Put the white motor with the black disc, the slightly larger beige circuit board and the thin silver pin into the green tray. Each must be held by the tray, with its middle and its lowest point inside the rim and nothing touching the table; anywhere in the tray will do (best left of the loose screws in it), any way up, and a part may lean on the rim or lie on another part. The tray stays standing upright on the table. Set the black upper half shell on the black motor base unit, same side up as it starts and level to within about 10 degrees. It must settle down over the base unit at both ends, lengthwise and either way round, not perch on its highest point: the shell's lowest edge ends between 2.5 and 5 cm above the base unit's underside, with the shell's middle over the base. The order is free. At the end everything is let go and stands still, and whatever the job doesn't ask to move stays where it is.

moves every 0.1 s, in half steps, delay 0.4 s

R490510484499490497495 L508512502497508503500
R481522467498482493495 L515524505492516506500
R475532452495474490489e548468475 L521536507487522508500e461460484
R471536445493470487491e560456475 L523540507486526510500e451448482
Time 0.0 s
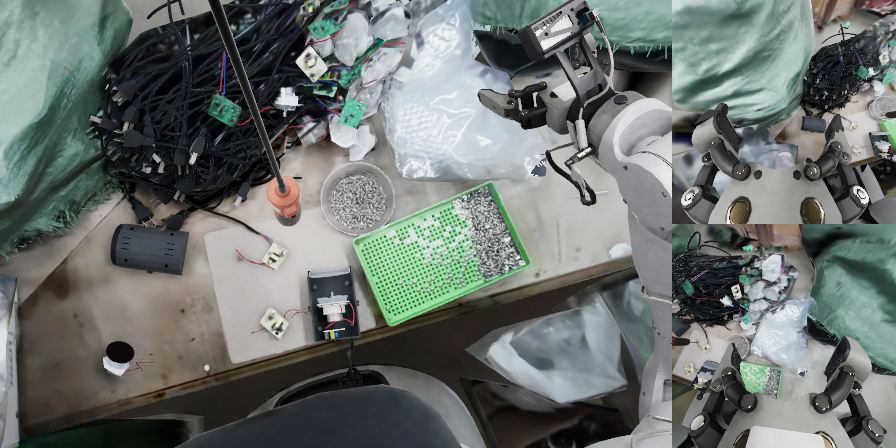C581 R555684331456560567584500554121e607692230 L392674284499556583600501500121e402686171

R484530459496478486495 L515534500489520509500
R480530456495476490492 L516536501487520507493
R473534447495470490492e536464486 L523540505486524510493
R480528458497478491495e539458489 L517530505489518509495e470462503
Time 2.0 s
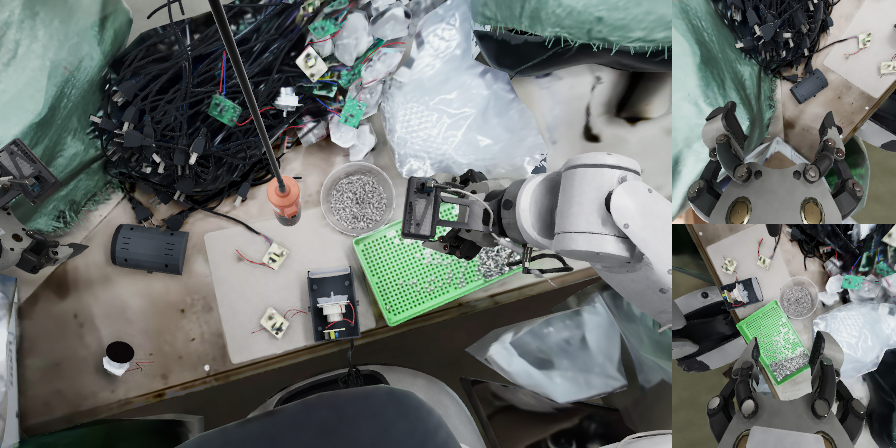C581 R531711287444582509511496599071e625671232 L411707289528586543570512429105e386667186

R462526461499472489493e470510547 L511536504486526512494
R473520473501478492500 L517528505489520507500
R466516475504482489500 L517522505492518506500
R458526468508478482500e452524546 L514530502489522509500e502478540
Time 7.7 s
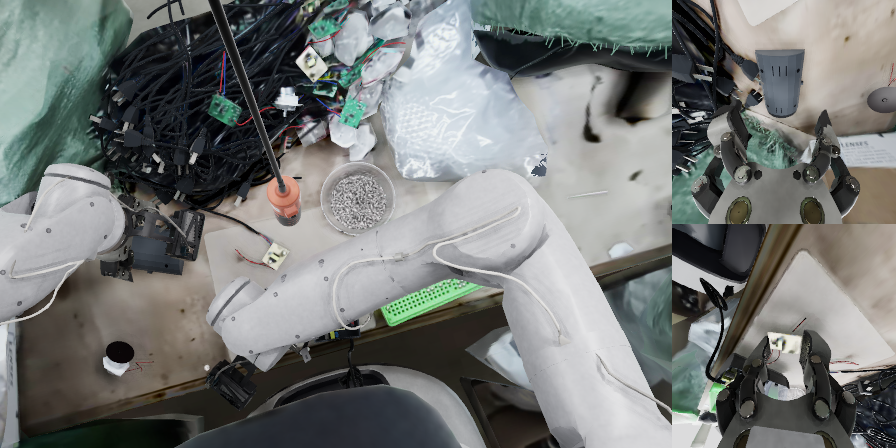C581 R478761254500600500420500561042e544662276 L426745284500600500486500401094e399630230

R499446502 L504546499
R497432503 L500530500
R498438506 L501520498e515500511
R498448506 L498512499e515494513
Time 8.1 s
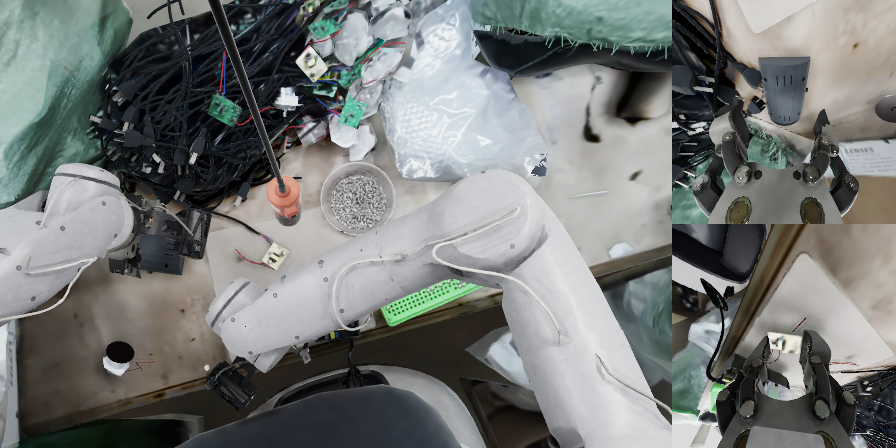C581 R478760253501600500420501560042e544662277 L427750285501600500485500401090e401633233

R498456506 L496508499
R499470504 L496504501
R499476504 L500506500
R501478503 L500508500
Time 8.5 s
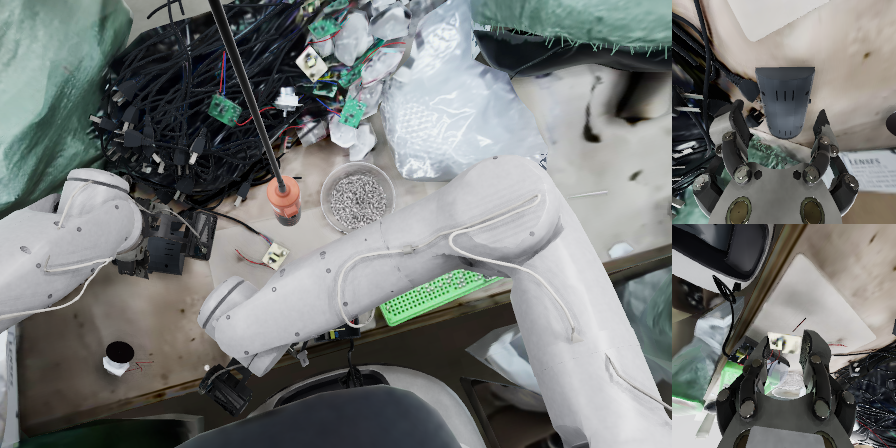C581 R477749253501600500420501560042e545656279 L428756285501600500485500401090e404636235

R501480504e494468505 L501510498
R501484504e492466504 L499508497e510494507
R500486506 L499506497e512492510
R498486499 L496504501
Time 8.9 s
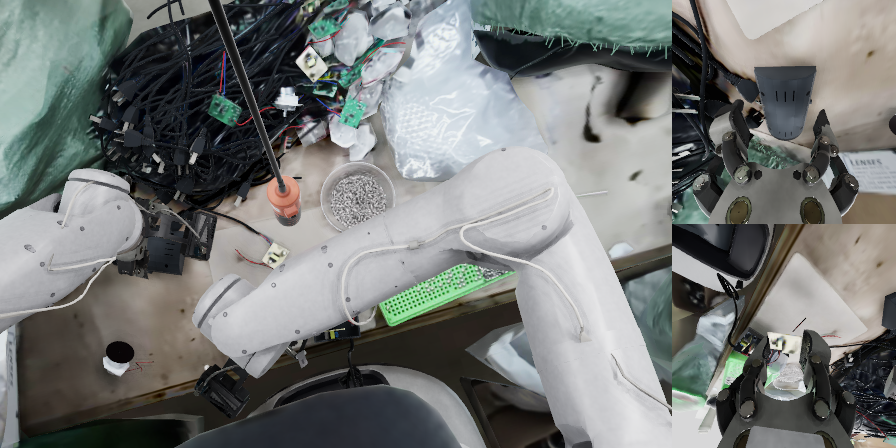C581 R477743253501600500420501560042e546653280 L428756285501600500485500401090e405636235

R498486499 L497504503
R497486501 L497504501
R499492502e496480501 L501504498
R500496500e494484500
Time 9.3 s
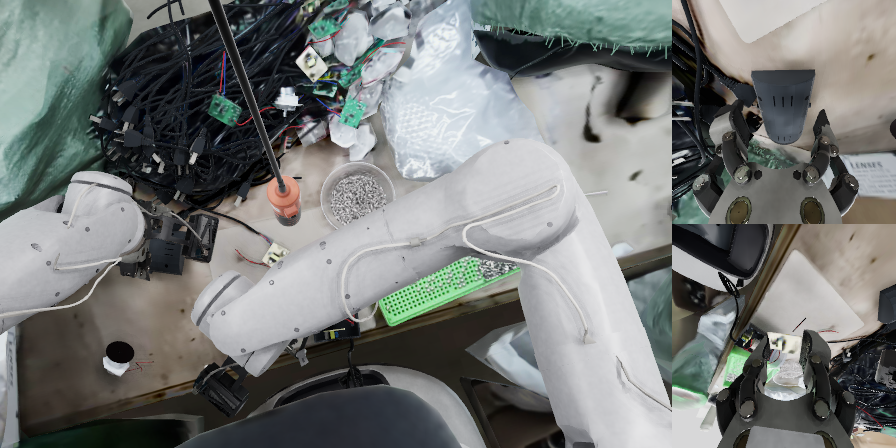C581 R478740253501600500420501561042e545648281 L428758285501600500485500401090e407636236

hold
hold
hold
hold
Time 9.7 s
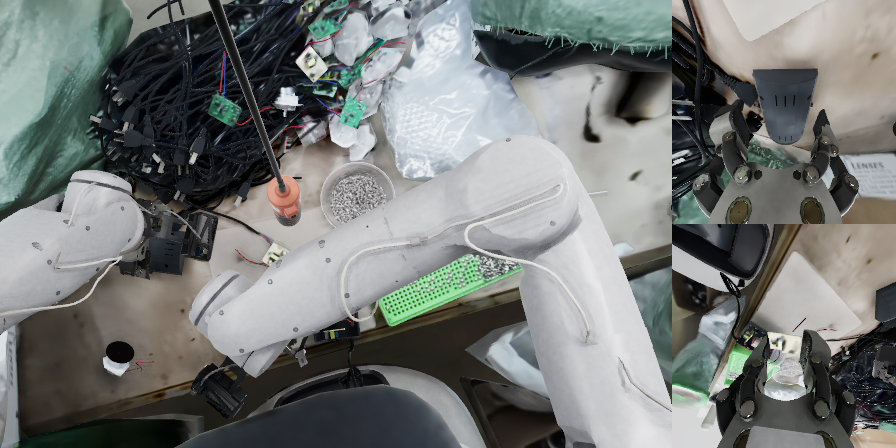C581 R477738253500600500421500561042e545646281 L428758285501600500485500401090e407636237

hold
R527500508500506500490 L500506500
R554500515500512500490 L500510500
R572500525500514500490 L500512500
R573500527500514500490 L500510500
R573500527500516500490 L500508500
R573500527500516500490 L500504500500500500460
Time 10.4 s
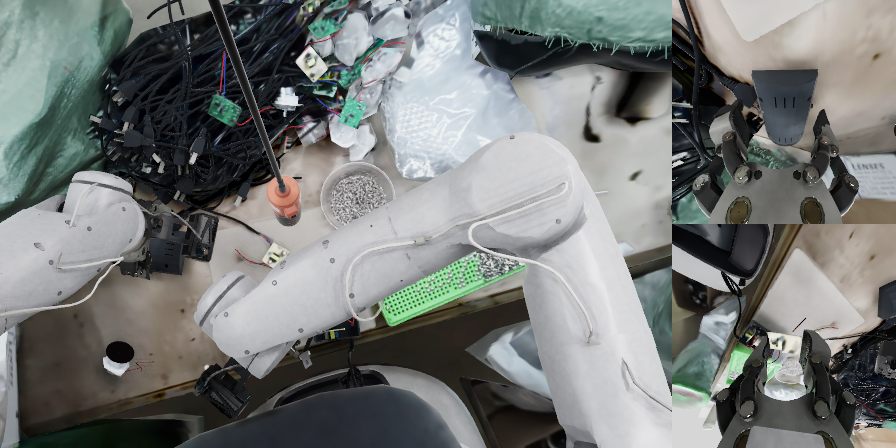C581 R480738254500600500422500562042e547645282 L428759285500600500485500401090e407636237

R573500529500514500490 L500502500500500500460
R570502531500514500490 L500500500500500500460
R569502532500516500490 L498500499500500500460e508492507
R571502535501518498490 L498500499500500500460e510490507
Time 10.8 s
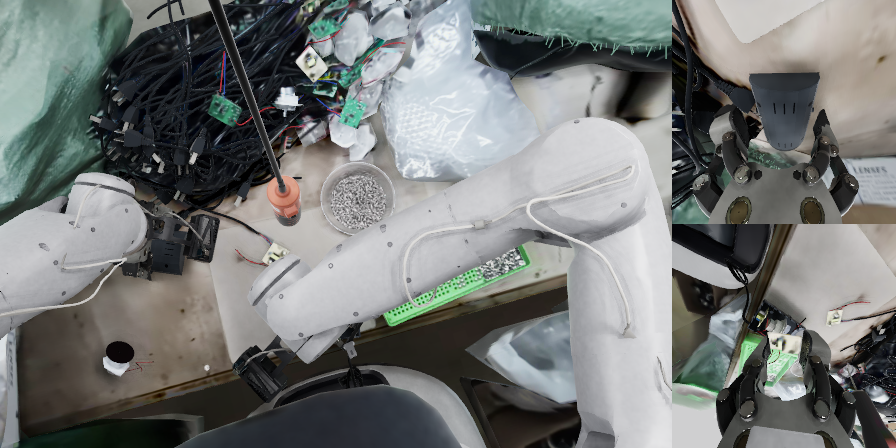C581 R494738258500600500428500570042e561643284 L428761285500600500485500401084e408638237

R571502535501516498490 L498500499500500500460
R568502538500516500490
R568504538500516500490e582504473
R567504540500516500490e581508471
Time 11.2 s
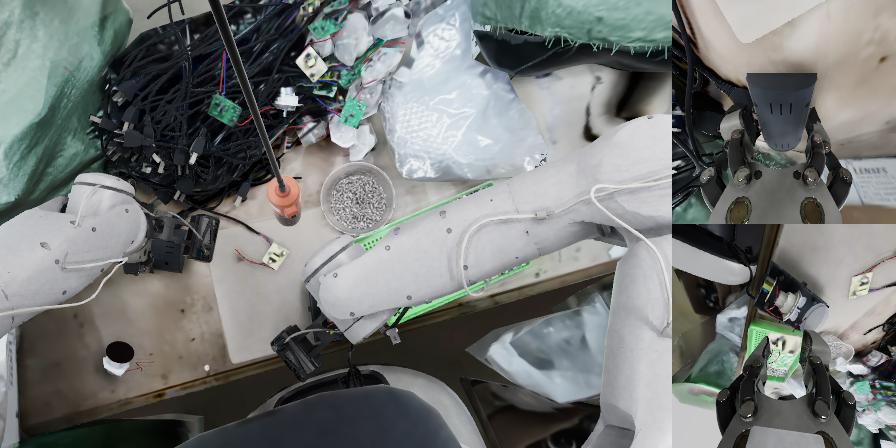C581 R508738263500600500435501576042e576641284 L428761285501600500485500401068e408637238

R568506538500518500490
R567508540500518500490
R565510539500518500490
R552532533500514500490 L500486500
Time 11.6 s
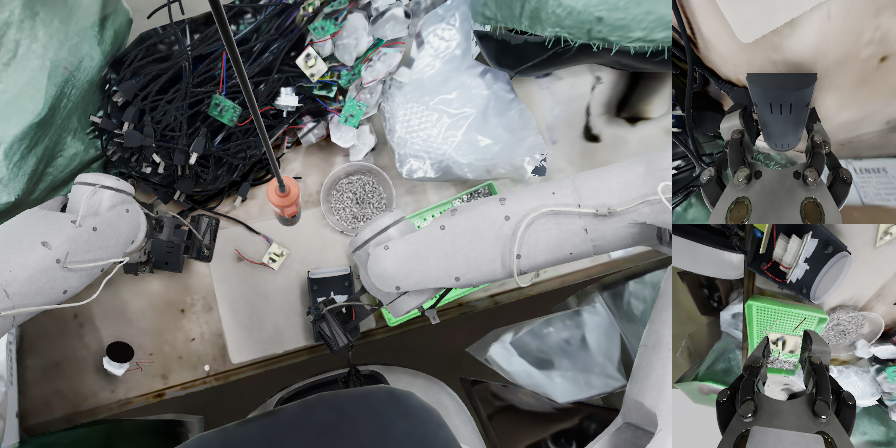C581 R521739271501600500443500582042e590640280 L428761285501600500485500401068e409637238

R540550525500508500490 L500472500
R532554512 L501468504
R520544504e506528494 L501464504
R510534501e501526496 L501462503e499466497
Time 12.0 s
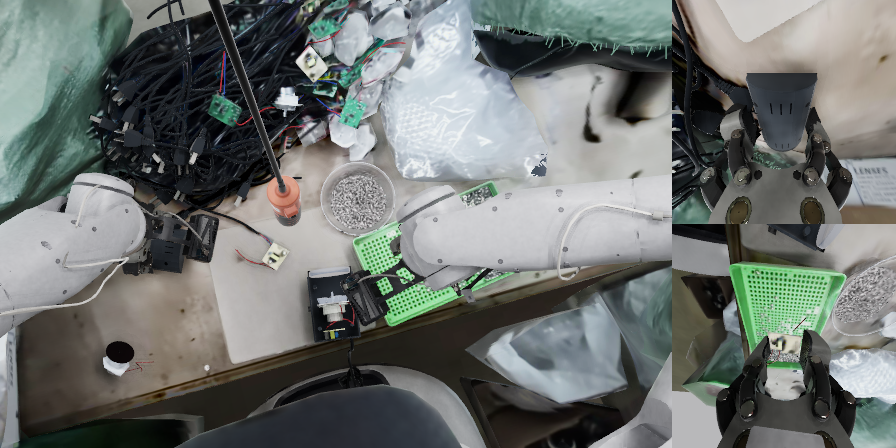C581 R533741278500600500453500588042e601641275 L428761285501600500485500401068e409636238

R504526499 L501462504e501466498
R502520501 L500470506
R500514500 L503480505
R500512500 L499482502
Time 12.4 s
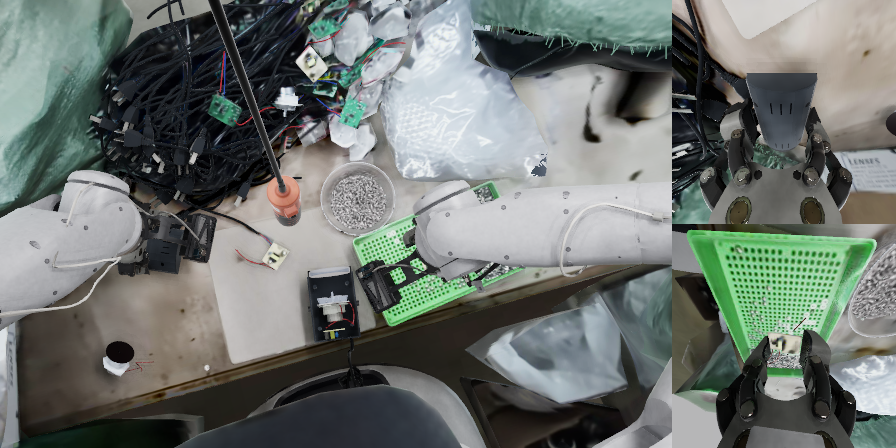C581 R537750281500600500454500589042e603645273 L428755284501600500485500401068e407632237

R500512500 L499484502
R500512500 L501484503
R503512499 L501484503
R503512499 L501484503
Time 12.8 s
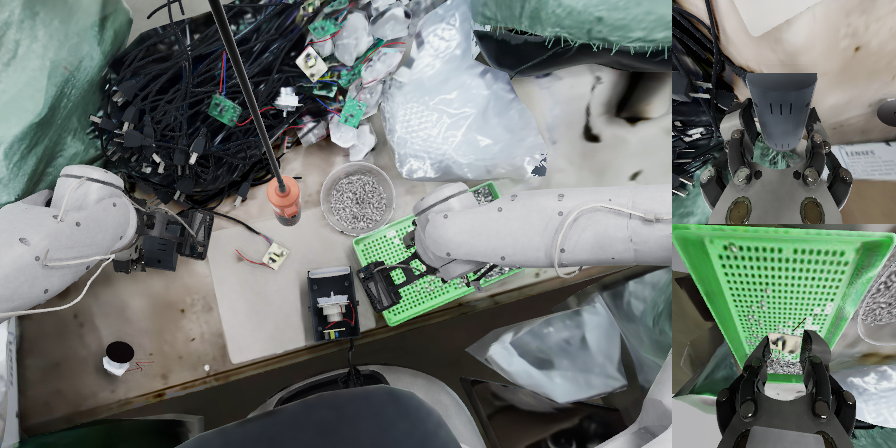C581 R538753281500600500455500589042e603647273 L428750285501600500485500401068e407627237

R502512501 L499484504
R500508500 L501488503e509484505
R500504500500502500515 L501494503e511488506
R502502501500502500515 L501496504
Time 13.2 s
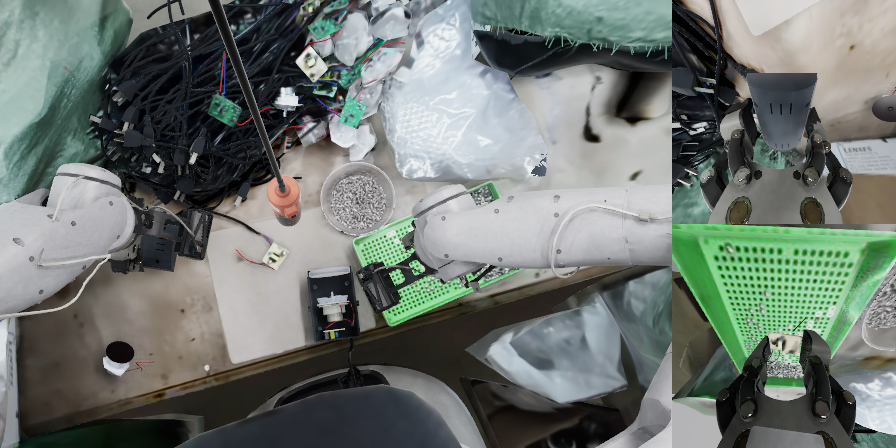C581 R538755280500600500455500589042e602648273 L428748284501600500485500401068e407625236

R502502501500500500513 L501498504
L503496505
L503496503
L503498503
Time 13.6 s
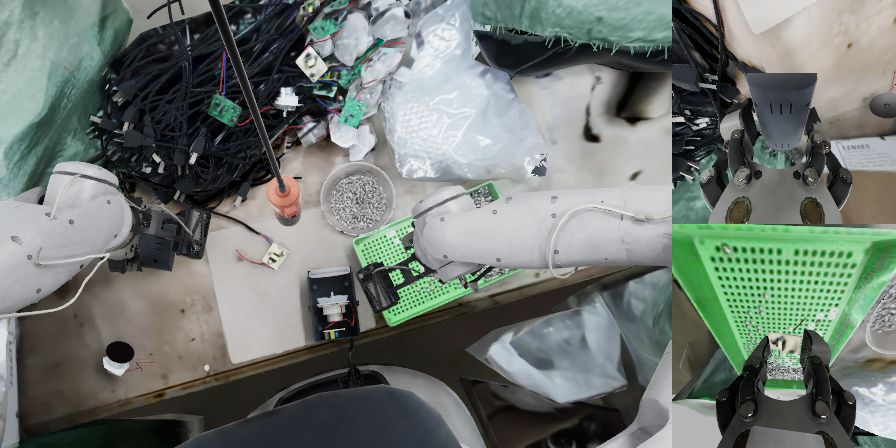C581 R538756280500600500455500589047e602648273 L427746284501600500485500401068e408623237

hold
hold
hold
hold
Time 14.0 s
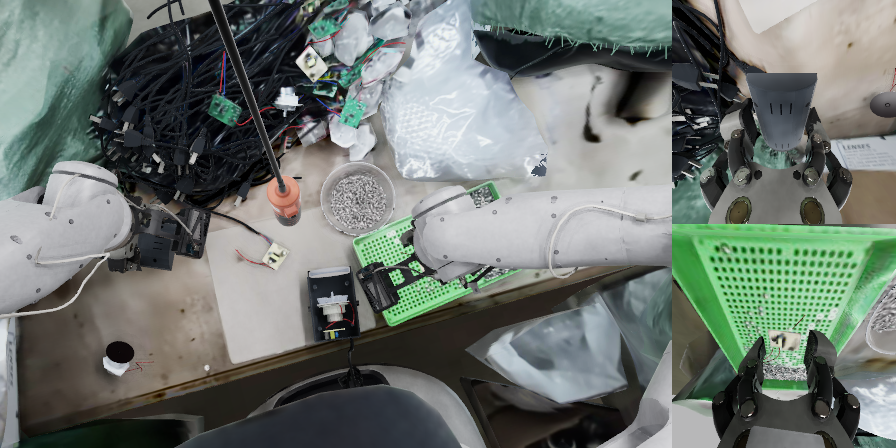C581 R538757280500600500455500589055e602648273 L427746285501600500485500401068e408623237

hold
R500470500 L523494507500510500490
R500440500 L548490513500518500490
R496450505 L541490511500516500490
R520462515502504501495 L544490508500516500490
R546462519500508500495 L556488503499522502490
R553458525502508501500 L570484503500526500490
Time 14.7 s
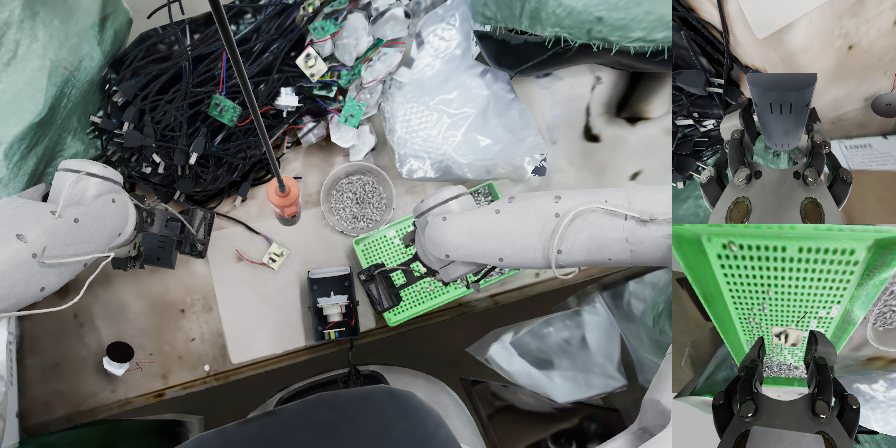C581 R538753280501600499455501589055e603647273 L430746286501600500481500402068e409623238

R559476527502510501491 L559486491500524500490
R567492527500510500492 L550490482500522500490
R573500529500512500495e547506452 L548492475500522500490
R548498521503508499500e532508466 L533494483500516500490e523482507
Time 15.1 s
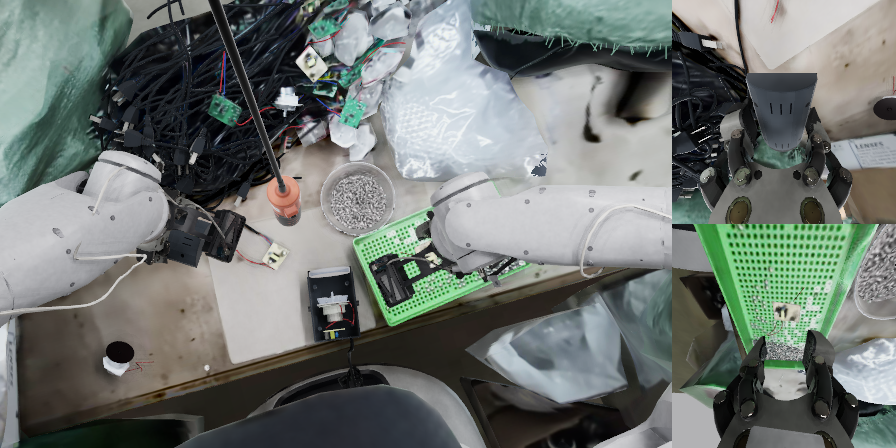C581 R543745282500600499457501590051e610643269 L441744287500600500468500405068e414622241

R546500519500508500492 L530494478500516500490e523480507
R558500522500508500492 L530494472499520502490
R572500531500512500495 L539494462499524502490
R548500519500508500500 L529496476500518500490
